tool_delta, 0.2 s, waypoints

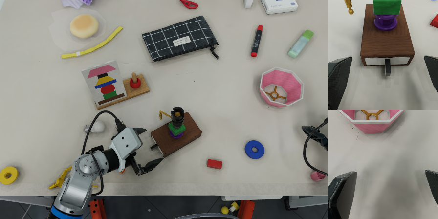R 400 619 267, -28 68 68, 90 -7 43, 83. L -34 625 205, 78 44 45, 50 -1 -86, 83. Camera 671, 0 90 44, 100 0 0

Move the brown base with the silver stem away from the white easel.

L502500526500500500500
